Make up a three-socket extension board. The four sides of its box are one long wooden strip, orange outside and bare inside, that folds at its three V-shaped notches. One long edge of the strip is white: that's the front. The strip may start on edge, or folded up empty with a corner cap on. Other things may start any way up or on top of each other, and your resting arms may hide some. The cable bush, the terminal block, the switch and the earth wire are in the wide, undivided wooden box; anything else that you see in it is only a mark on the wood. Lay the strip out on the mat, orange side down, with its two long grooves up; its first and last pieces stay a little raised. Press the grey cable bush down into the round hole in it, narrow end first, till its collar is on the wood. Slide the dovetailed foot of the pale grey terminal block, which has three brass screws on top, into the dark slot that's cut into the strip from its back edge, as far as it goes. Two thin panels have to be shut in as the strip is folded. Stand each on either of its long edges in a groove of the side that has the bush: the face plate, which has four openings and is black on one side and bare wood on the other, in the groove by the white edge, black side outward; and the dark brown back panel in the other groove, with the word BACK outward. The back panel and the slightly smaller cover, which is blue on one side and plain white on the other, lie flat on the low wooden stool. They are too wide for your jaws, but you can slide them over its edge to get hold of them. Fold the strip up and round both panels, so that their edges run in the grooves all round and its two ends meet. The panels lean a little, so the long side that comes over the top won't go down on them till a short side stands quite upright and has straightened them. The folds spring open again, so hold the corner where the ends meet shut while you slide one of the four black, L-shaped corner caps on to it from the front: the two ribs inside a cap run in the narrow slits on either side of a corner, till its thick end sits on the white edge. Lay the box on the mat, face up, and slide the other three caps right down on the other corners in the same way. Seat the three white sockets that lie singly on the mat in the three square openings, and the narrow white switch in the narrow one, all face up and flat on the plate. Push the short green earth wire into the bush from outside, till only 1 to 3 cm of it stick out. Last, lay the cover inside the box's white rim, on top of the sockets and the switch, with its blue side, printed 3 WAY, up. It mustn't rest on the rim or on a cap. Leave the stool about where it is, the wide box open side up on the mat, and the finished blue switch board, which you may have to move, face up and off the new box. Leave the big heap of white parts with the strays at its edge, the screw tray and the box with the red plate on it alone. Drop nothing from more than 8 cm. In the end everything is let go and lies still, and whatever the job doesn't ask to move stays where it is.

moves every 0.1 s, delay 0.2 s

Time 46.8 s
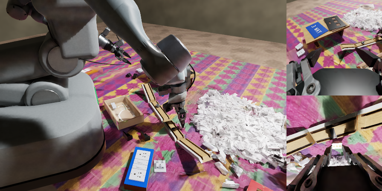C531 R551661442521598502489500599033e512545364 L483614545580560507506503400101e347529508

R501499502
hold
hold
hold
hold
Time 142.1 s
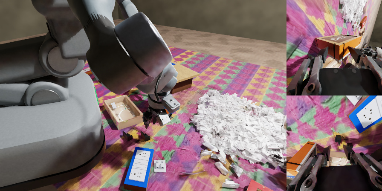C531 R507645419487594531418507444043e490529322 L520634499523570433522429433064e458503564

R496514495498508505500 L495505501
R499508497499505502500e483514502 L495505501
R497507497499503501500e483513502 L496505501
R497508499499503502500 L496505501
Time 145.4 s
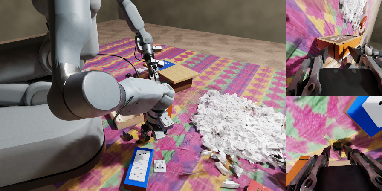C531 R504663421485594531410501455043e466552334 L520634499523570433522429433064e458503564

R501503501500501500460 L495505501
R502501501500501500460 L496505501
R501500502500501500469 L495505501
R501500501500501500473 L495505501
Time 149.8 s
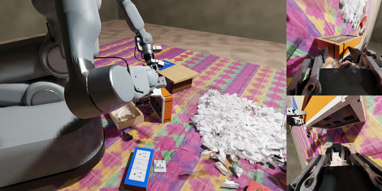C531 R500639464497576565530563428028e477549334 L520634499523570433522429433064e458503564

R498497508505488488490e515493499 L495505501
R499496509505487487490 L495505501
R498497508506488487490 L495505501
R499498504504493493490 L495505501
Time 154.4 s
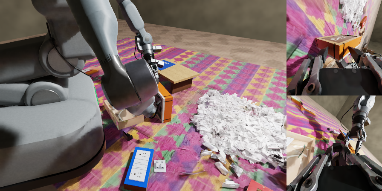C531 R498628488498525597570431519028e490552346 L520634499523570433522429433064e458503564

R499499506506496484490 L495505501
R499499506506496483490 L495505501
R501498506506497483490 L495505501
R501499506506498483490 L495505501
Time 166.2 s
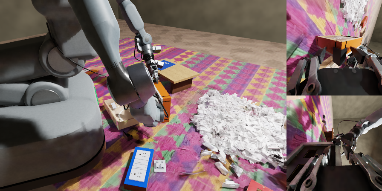C531 R512630494507502600497400502040e489560361 L519635499523571433522430433075e458503565

R501499470501511502500 L497481519500499499510
R502498471502511502500 L493477524
R499498483501506501500 L494484518
R499499485501505501500 L491491517
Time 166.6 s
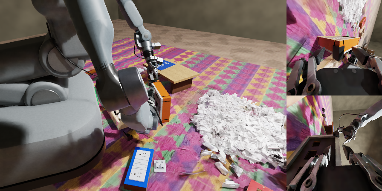C531 R515629480524501597499400501040e483559352 L517628506524571434522429432084e454499567

R503497483501507500500 L483494522e489490505
R500500479501507501500 L481496530e487490506
R498500489501504501500 L482498530
R497499499 L482499531
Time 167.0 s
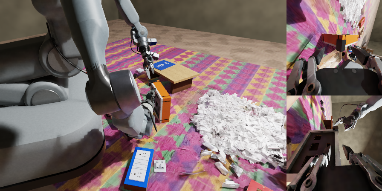C531 R517629473532501595499400501040e480558348 L512626513524570433521429433084e448495570

R498498502 L480500531
R497499502 L480500531
R497499502 L480500531
R497499502 L482500529
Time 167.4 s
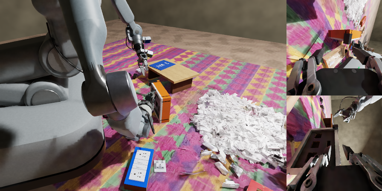C531 R517629471534501594499400501040e478558346 L503626524524570433521429433084e442493572

R498499501 L490500520
R498500501 L492500516
L491499515
L490501517
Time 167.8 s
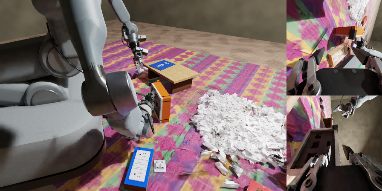C531 R517629471534500594500400501040e478558346 L497626533524570433521429433084e438493573

L493500513
L495500511
L496500509
L497500508e504497499
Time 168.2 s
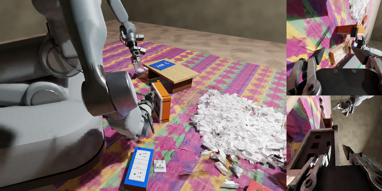C531 R516629472534500594500400500040e478558346 L493626538524570433521429433084e436492573

L497499508e505497499
L498499508
L499499508
L500499505
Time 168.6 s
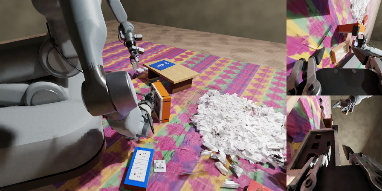C531 R516629472534500594500400500040e478558346 L490627541523571433522429433084e437492573

L501499503
L501499502
L501499502
L502499502
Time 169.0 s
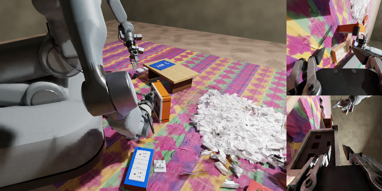C531 R516629471534500594500400500040e478558346 L490627542524571433521429433084e437492573

L502499502
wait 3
R502500505
R504500510
R505499512
R505499507
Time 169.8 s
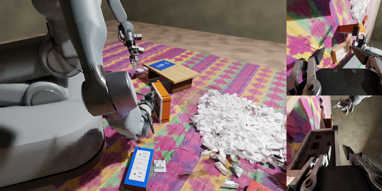C531 R516629472534500594500400500040e478558347 L490626542524571433521429433084e437492573

R505500505499501500500
R505500506
R505497509
R506497509501502499500
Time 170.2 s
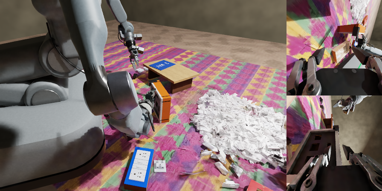C531 R517630475534501594500400501040e478559349 L490626542524571433521429433084e437492573

R507498508
R505499505
R504500501500500500460
R505499500500500500460
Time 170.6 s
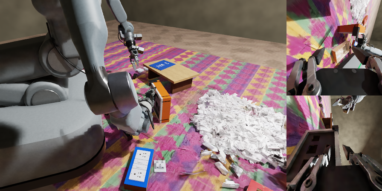C531 R518629478535500594500400500040e478560351 L490626542524571433521429433085e437492573

R504499501500501500473
R504501500499501500486
R504501500499501500486
R503500500499500500486
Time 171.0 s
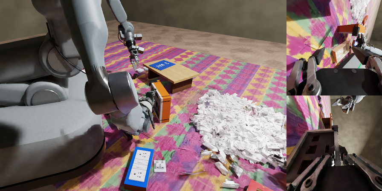C531 R518629479535500594500400500015e478560351 L490626542524571433521429433085e437492573

R502501500
R502501499
hold
hold
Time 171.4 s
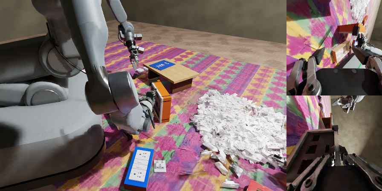C531 R518629479535501594500400501015e479560350 L490626542524571433521429433085e437492573

R508498501499500505490
R515496503498500511490
R522496505496500516490
R525497505495500518490
R525499505495500518490
R524500505495500518490
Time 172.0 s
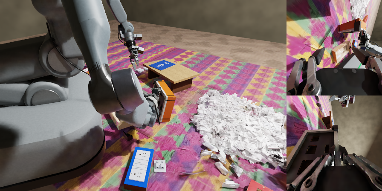C531 R526627480535510593518402504015e482557348 L490626542524571433521429433085e437492573

R524503505495500518490
R524504506495499518490
R523507506495499518490
R522508506495499517490
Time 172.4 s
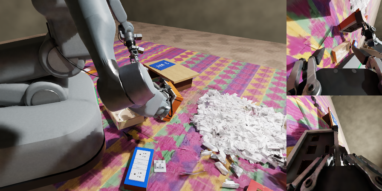C531 R538628483529527592548413511015e489554348 L490626542524571433521429433085e437492573

R522510506495499518490
R522512505495499518490
R521514505495500518490e512503521
R520516505495500518490e512504525
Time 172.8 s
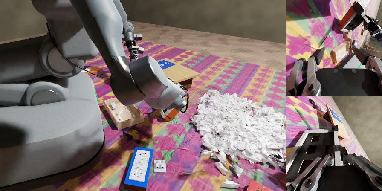C531 R547631485520539590568428516015e495553352 L490626542524571433521429433085e437492573

R519518505495500518490
R519519505495499517490
R513519504495499517490
R509520502495500517490
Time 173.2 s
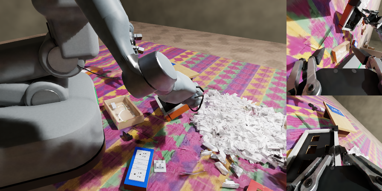C531 R556639488505550586586454521015e502553364 L490626542524571433521429433085e437492573

R499522499496500517490
R493520498496501515490
R494514499497501510490
R493511500498500507490
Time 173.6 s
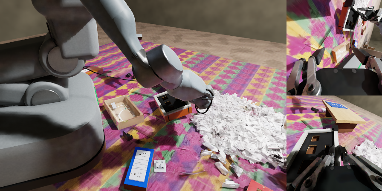C531 R556647487492555583595479523015e507553376 L490626542524571433521429433085e437492573

R492510500499499507490
R491509500499499507490
R494507501499500505490
R496505502499500504490
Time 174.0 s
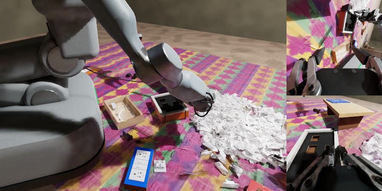C531 R554651486486556581596489524015e507554381 L490626542524571433521429433085e437492573

R497505503499500505490
R499505503499500505490
R502505503500500504490
R502505503500501503490
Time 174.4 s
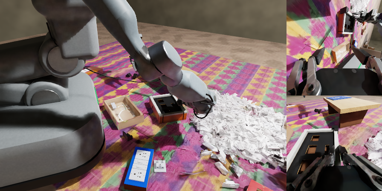C531 R552654486482557580597497524015e508553387 L490626542524571433521429433085e437492573

R501504501
R500504499
R499504499
R499504499
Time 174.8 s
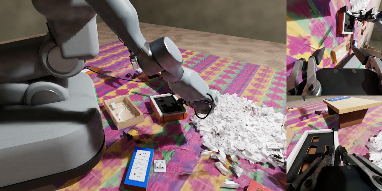C531 R552654487480556580597500524015e509552393 L490626543524571433521429433085e437492573

R499504499
R499504499
R499504499
R499504499
R499504499
R499504499
R499504499
R499504499
R499504499
R500502500499500500514
R500501500499500500514
R500501500499500500511
hold
R499500502
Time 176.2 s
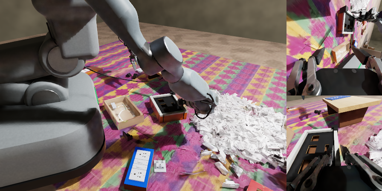C531 R553655486480557580597501524027e509552393 L490626543524571433521429433085e437492573

R499500502
R499500502
R499500502
hold
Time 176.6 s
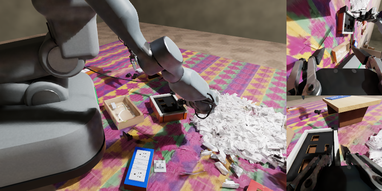C531 R553655487480557580597501524027e509552392 L490626542524571433521429433085e437492573

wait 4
R501496495
R502493490
R504489482
R504486480
R495480475500499499500
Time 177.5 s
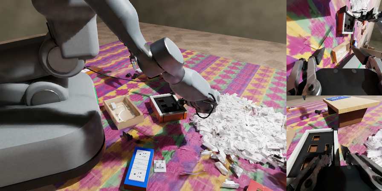C531 R554652483480557580597501524027e509552385 L490626543524571433521429433085e437492573

R486475471500497499500
R476482472500495500505
R471490478500495500505
R468497478499496500500
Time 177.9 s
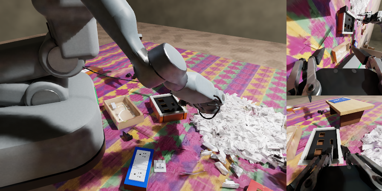C531 R552646472479558578597500526027e507551369 L490626543524571433521429433085e437492573

R480500485
R482499486499498500500
R477498481499497499500
R472502472498496499500
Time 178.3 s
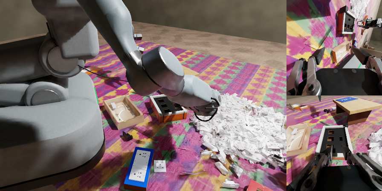C531 R542644464476559577595500530031e503550357 L490626543524571433521429433085e437492573

R481502484
R481499486499498500505
R477499480499497500505
R471502472498496500500
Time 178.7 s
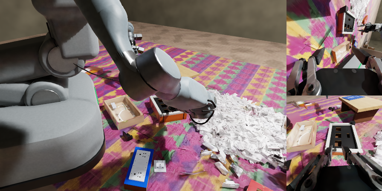C531 R534644457474561575594499534032e500548349 L490626543524571433521429433085e437492573

R482501484
R482499485499498500500
R477499480499497500500
R471502472498497500500e484493478
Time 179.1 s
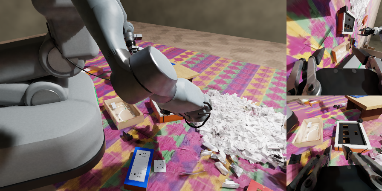C531 R526644449471562573592499538035e496545340 L490626543524571433521429433085e437492573

R482501484e488497487
R483499486499498500506
R479498480499497499506
R473500472498497500500
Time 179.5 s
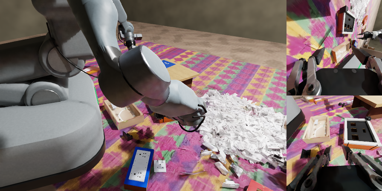C531 R517644441469564570591499542037e492542333 L490626543524571433521429433085e437492573

R481501484
R482500486499498500500
R478500480499497499500
R471502471498496500500
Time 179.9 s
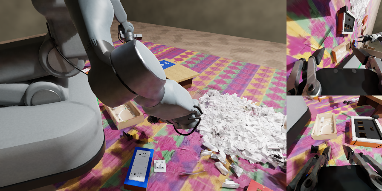C531 R509644433467566568590499544041e489537328 L490626543524571433521429433085e437492573

R481501484
R482503485499498500505
R478505480499497499505
R472508472498496500500e487492488
